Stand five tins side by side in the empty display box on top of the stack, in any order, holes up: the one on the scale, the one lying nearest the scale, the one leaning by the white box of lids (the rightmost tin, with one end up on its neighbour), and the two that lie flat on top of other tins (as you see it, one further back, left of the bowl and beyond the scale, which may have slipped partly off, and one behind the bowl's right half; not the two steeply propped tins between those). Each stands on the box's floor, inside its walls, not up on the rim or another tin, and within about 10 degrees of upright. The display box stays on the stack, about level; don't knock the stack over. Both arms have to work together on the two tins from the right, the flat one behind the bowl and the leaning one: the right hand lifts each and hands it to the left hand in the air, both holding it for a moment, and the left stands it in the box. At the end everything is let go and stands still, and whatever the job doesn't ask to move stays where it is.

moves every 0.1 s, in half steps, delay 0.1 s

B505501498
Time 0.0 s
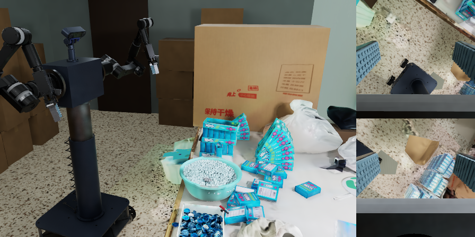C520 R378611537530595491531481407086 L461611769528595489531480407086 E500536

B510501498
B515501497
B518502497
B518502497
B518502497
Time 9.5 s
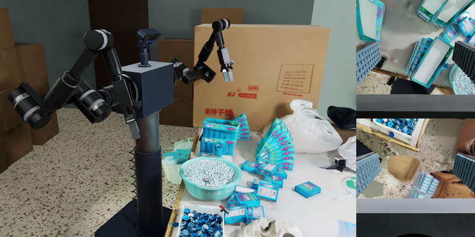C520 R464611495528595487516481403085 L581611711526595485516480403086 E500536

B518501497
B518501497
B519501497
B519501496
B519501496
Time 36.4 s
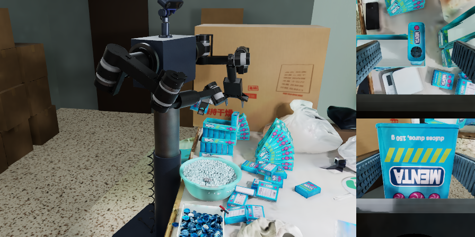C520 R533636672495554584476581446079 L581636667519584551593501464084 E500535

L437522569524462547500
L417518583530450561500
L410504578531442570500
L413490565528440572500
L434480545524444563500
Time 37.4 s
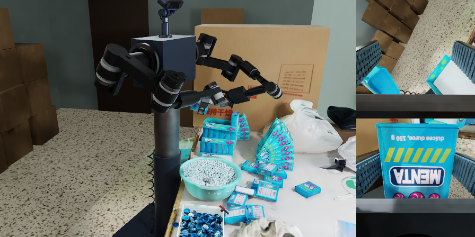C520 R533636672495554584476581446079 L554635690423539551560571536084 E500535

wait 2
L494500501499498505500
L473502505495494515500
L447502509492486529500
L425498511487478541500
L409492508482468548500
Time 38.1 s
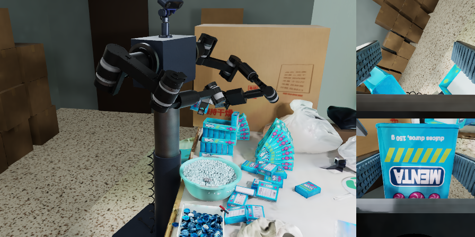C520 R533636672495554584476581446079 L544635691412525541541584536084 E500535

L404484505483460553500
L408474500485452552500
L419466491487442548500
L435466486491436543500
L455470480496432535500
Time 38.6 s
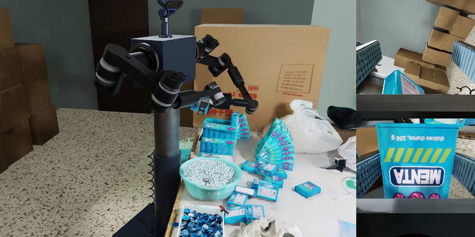C520 R533636672495554584476581446079 L521628689402483493482595525084 E500535

L474478481502430527500
L492492486510434520500
L505506492516440511500
L513516499519446505500
L518522506522456501500
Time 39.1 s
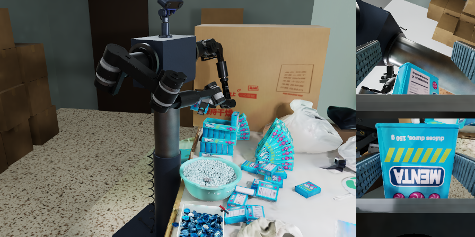C520 R533636672495554584476581446079 L519626685426473438458590512084 E500536

L518524510520466497500
L514520512514476496500
L508512509511488498500
L502504503
hold
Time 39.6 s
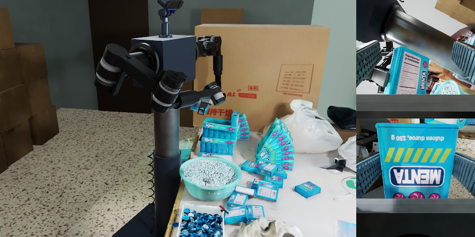C520 R533636672495554584476581446079 L522631687439483422457589514084 E500536

hold
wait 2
L501500497496496500500
L502496487488488503500
L504492476478478506500
L507494470472468508500
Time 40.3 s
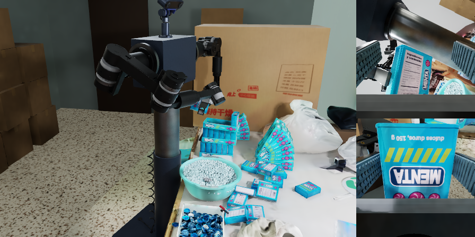C520 R533636672495554584476581446079 L523630685447475419455589502084 E500536

L509498464468458510500
L509504464468448510500
L510512470476440507500
L504516476483440506500
L498520485489442505500
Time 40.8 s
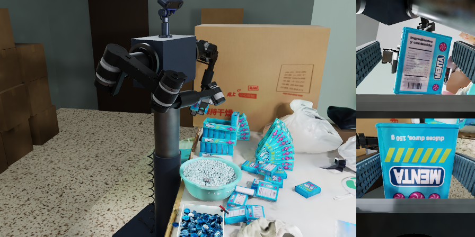C520 R533636672495554584476581446079 L526632677491452413462582458084 E500536

L495522491496448505500
L492518495500462504500
L495510499499478503500
L497504499498492501500
hold
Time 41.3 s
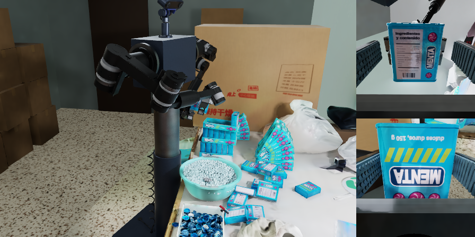C520 R533636672495554584476581446079 L525636676519450415474581447084 E500535

hold
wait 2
L501496497495498499500
L500490488482496497500
L498484480472494496500
L497488483476496496500
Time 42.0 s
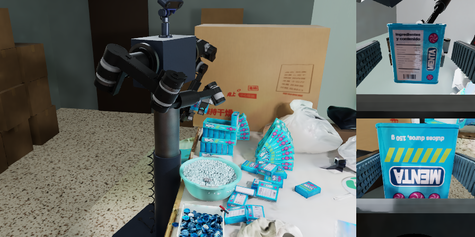C520 R533636672495554584476581446079 L525634674520441422478575437084 E500535

L499494491487498498500
L500498496
hold
hold
hold
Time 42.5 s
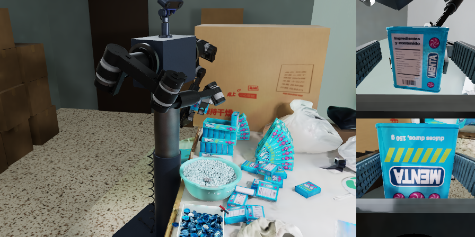C520 R533636672495554584476581446079 L524634673520436426480571433084 E500535

L501494490
L505486481
L504490488
L502492499
L502488503
L503488498510502501500
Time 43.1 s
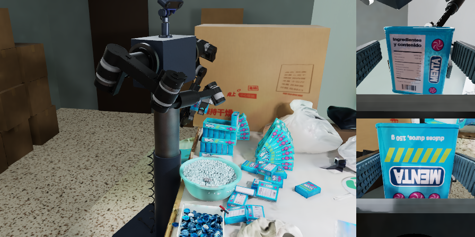C520 R533636672495554584476581446079 L525631671520436426479571433084 E500535

L501490490522506501500
L500496493516504500500
L502498496
L500500496503502501500
L501500495504502500500
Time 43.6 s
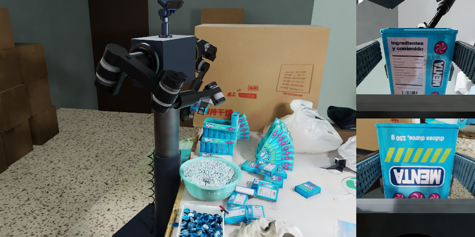C520 R533635673495554584476581447079 L525630669518444419477577441084 E500536

L500500496
L500498496503500501500
L501498495504502500500
hold
L501500497503500501500
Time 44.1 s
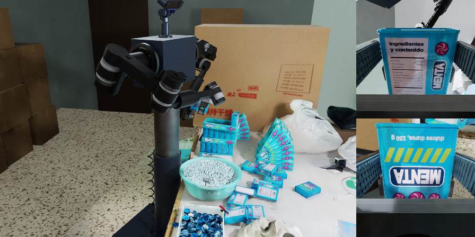C520 R533635673495554584476581447079 L526629668517446417476579444084 E500536

L500500496505500501500
hold
L500498500500500500460
L500498500500500500460
L500498500500500500460
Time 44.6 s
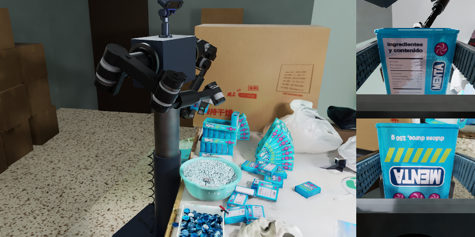C520 R533635673495554584476581447079 L526630667517448416476580446079 E500536

L500498500500500500460
L500498500500500500460
hold
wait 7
R500500500500500500514
R500500500500500500506
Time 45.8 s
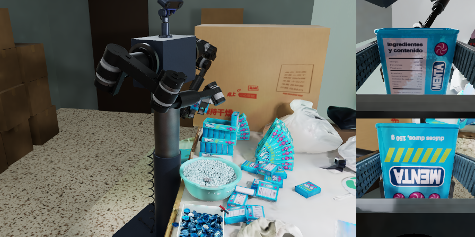C520 R533635673495554584476581447079 L526629667517448416476580446079 E500536

R500500500500500500505
hold
hold
hold
R503498493495500496500
R512494481483500484500
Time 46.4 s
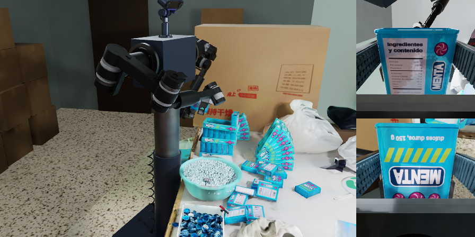C520 R534636672495555583477581446082 L526630667517449416476581446079 E500536

R526488466471500468500
R543478451462500457500
R555468441459502448500
R562456441463504443500
R561448447469506444500
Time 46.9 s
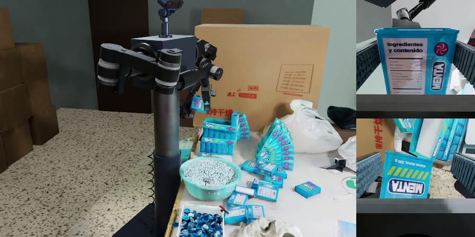C520 R545629660524575562503563422082 L526630667517449416476581446079 E500536

R544450461476504456500
R529466478485500472500
R512486493495500489500
R503498498
hold
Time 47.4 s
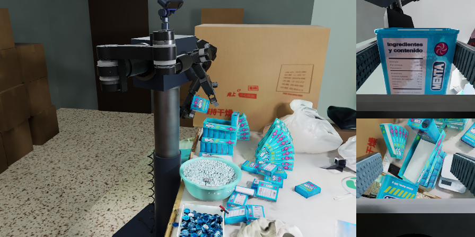C520 R552622654542574552514552415082 L526630667517449416476581446079 E500536

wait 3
R515502486499502498500
R554516442496508498500
R594540382491516496500
R619572318485524498500
R615612262478526502500
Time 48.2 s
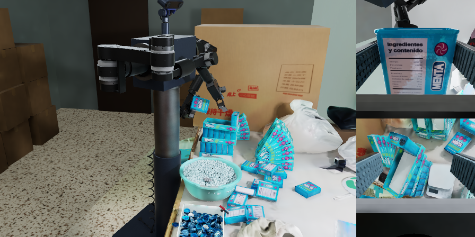C520 R569630631549576543507545411082 L526630667517449416476581446079 E500536

R584652218472528508500
R535598327484518508500
R503614316480516510500
R470672235468518517500
R471616321479514515500
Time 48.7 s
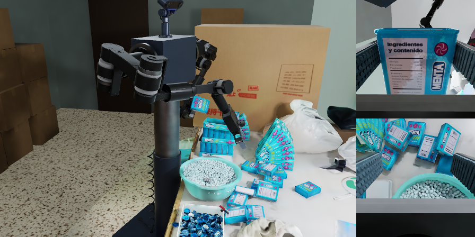C520 R579667566547587513487521403082 L526630667517449416476581446079 E500536

R445608339480510517500
R406638297471510522500
R395626309474510523500
R428574389486504515500
R472528458494504506500
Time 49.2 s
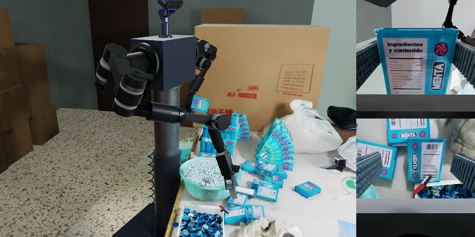C520 R559695525532594492478499403082 L526630667517449416476581446079 E500536

R493506493
R498500501
hold
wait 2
L510498496500498504490
L534492491499492517490
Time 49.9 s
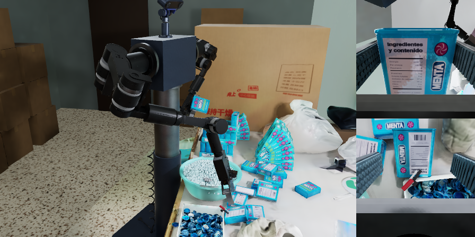C520 R559695524532594491477499403082 L527629667518449416476580446079 E500536

L564488486495484534490
L591488489491478547490
L608494497487472559490
L615504507482468567490
L613516520478466572490
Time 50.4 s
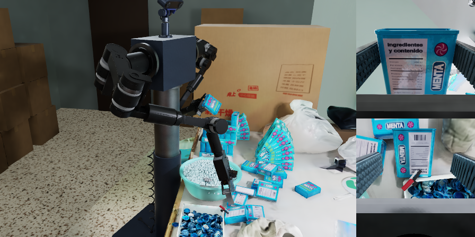C520 R559695524532594491477499403082 L551628665558459429455556431079 E500536

L597530532477466573490
L579540541475466570490
L557544543477468561490
L537542538480472552490
L522534531485478540490
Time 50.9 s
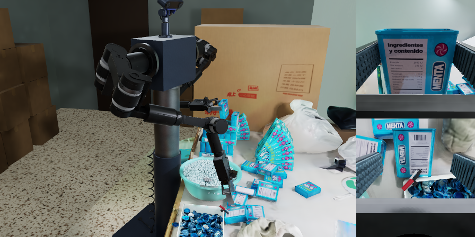C520 R559695524532594491477499403082 L571637675591493458459508409079 E500536

L509522518490486522490
L501508506495496508490
hold
hold
hold
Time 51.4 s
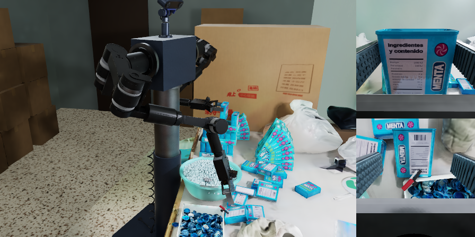C520 R559695524532594491477499403082 L572640677593501463463500407079 E500536

hold
L513514494
L540542485501500497490
L546544484
L525520492
L506502499
hold
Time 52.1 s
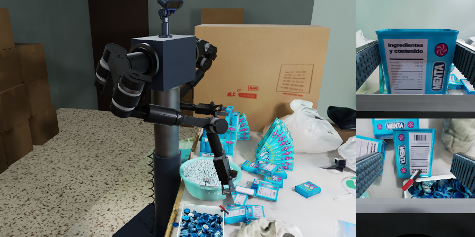C520 R559695525532594491477499403082 L579646675593500464464500407079 E500536

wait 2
L500514500
L498540501
L498542501
L499520498
hold
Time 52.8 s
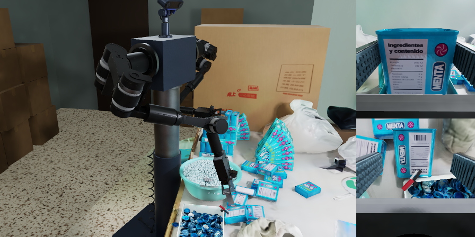C520 R559695525532594491477499403082 L578654675593500463463501407079 E500536

hold
hold
hold
L500498500500500500514
L500498500500500500506
L500500500500500500506
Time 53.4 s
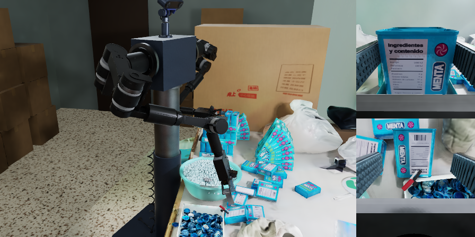C520 R559695525532594491477499403082 L578654675593500463463501407080 E500536

L500500500500500500505
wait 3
L495498503
L484496508
L480496510498500501500
L489498505
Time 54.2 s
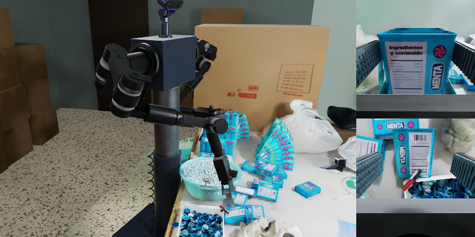C520 R559695525532594491477499403082 L576653676593500463463500407083 E500536

hold
hold
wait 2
L472490512
L409462539
L367438558
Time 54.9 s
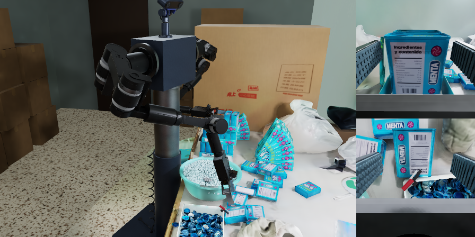C520 R559695524532594491477499403082 L567649680593500463463499407083 E500536

L389446549
L453474522
L491496505
hold
hold
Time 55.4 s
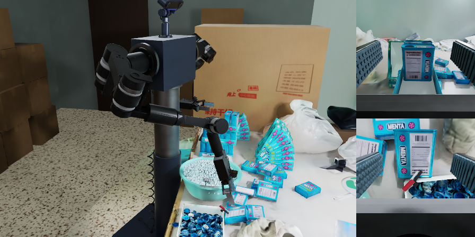C520 R559695525532594492478499403082 L553642686593500464464499407083 E500536

hold
R515518498502500496500
R542562496504498491500
R551592492503498489500
R536578494502498492500
R514534503
R501506502
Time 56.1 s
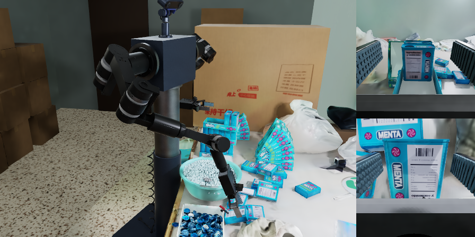C520 R568711523539592494479503402082 L553642686593500464464499407083 E500536

hold
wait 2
R503510501
R507526500
R506530499
R503516498
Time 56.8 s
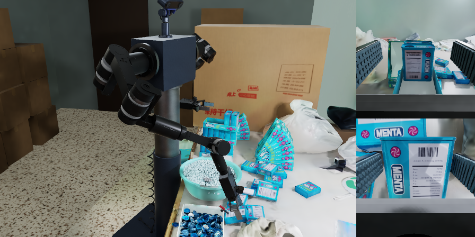C520 R569715523539592494479503402082 L553642686593500464464499407083 E500535

R501502502
hold
hold
hold
R496500498
R490500495503498505500
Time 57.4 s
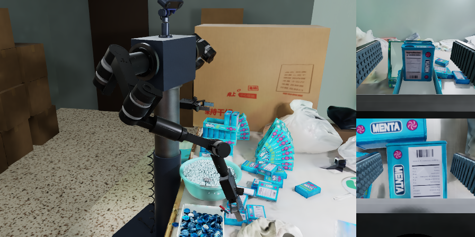C520 R569715524539592494479503402082 L553642686593500464464499407083 E500535

R482498494507496512500
R478494490509496515500
R479488496512494516500
R483480503516494514500
R489476505517494508500
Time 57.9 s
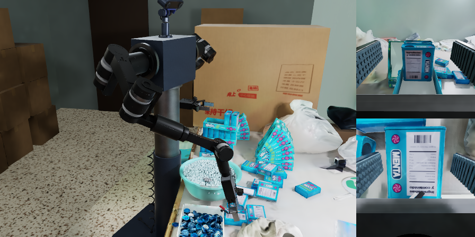C520 R564713524526596506486510402082 L553642686593500464464499407083 E500535

R494478506515494505500
R499486503509496504500
R501494502
hold
hold
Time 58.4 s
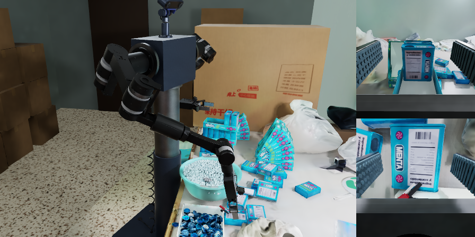C520 R563710523523596513488516402082 L553642686593500464464499407083 E500535

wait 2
R501506502
R503518505503500498500
R504518507
R499510503
hold
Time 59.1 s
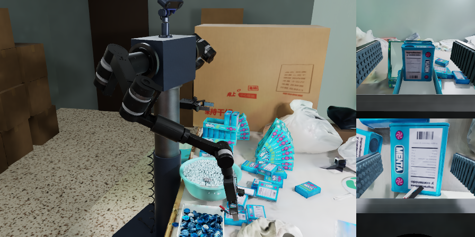C520 R563713524524596515488518402082 L553642686593500464464499407083 E500535

hold
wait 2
R503512501
R504524500
R504520500
R505510509
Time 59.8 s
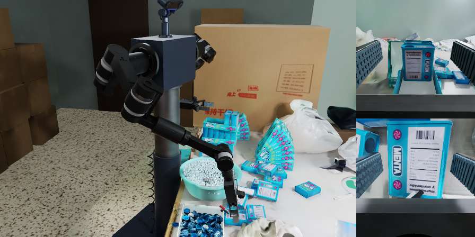C520 R564716524524596515488518402082 L553642686593500464464499407083 E500535

R505506516
R506510510489504502500
R508514502480506503500
R515516498482502501500
R520516497485500502500
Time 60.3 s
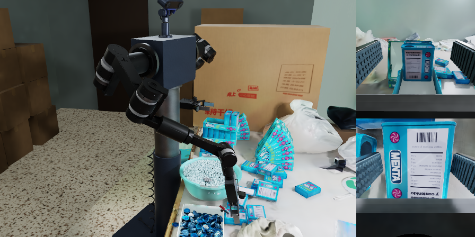C520 R566720526524597504485508402082 L553642686593500464464499407083 E500535

R521514499488500503500
R512508500494500501460
R503502505500500500460
R500500500500502500460
R500500500500502500460
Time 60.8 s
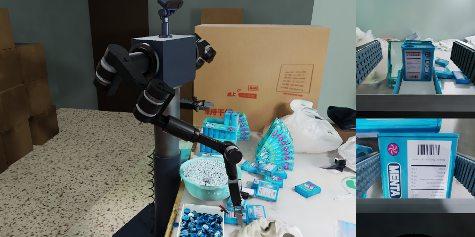C520 R569721525522597499484502401079 L553642686593500464464499407083 E500535

R498500501500500500460
R504488502499500487490
R508478502497500472490
R507476500495498468490
R501480495493498469490
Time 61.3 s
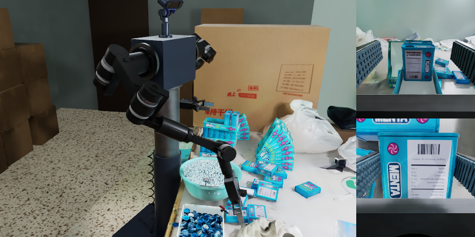C520 R571718526538593497484503401079 L553642686593500464464499407083 E500536

R500480496493498469490
R498482497493498469490
R504488495496498481490
R509492492
R517488494
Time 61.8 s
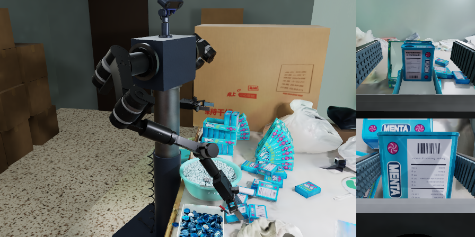C520 R571714525556583494485503401079 L553642686593500463463499407083 E500536

R524484493
R518488496
R517488497
R521484496
R526482496
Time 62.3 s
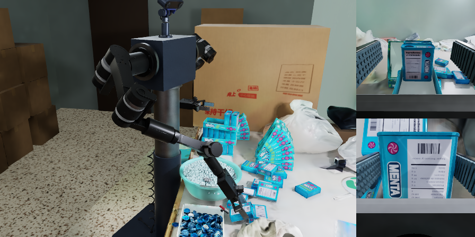C520 R576711523556583494485503401079 L553642686593500463463499407083 E500536

R521484496
R513480499
R509474499
R507470500
R507470500
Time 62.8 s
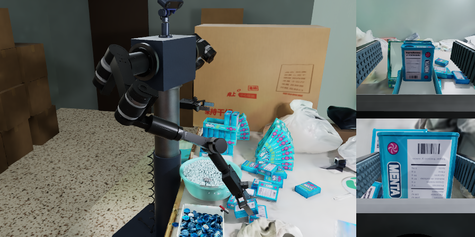C520 R580705524556583494485503401079 L553642686593500463463499407083 E500536

R508472498
R506476499
R504486500
R503494501
hold
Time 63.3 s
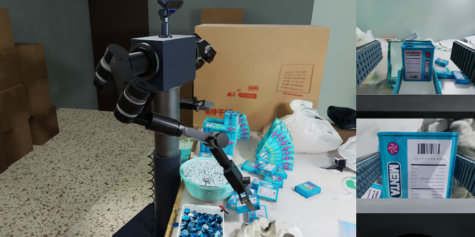C520 R581701523556583494485503401079 L553642686593500463463499407083 E500536

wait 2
R503494501504506502490
R505482509511520507490
R507466524524536513490
R504450542532546518490
R498434562537550522490
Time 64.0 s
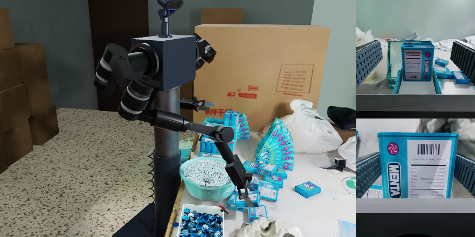C520 R581695528546589495460516410079 L553642686593500463463499407083 E500536

R485426579538550528490
R477420589535546530490
R471422586528538527490
R470434574522528521490
R482458546513516513490
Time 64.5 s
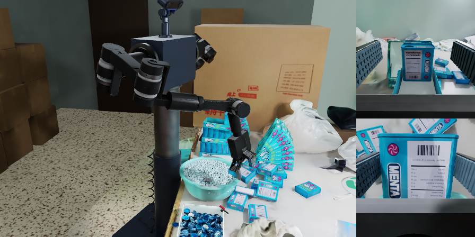C520 R575675549523597509424524440079 L553642686593500463463499407083 E500536

R493484516503506505490
R499496503
hold
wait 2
R500494516504500500490
R498480562513498502490
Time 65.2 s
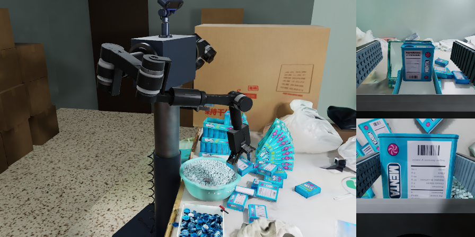C520 R574673552521597511421523443079 L553642686593500463463499407083 E500536

R491460620523498507490
R482438670532496511490
R467418703540494511490
R450402718542492514490
R435390720543490521490
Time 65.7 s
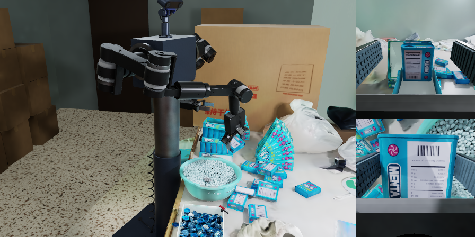C520 R567655598510590541421533449079 L553642686593500463463499407083 E500536

R424384706540490523490
R419388678534490521490
R420400650529490520490
R435422608522492517490
R462454561512494509490
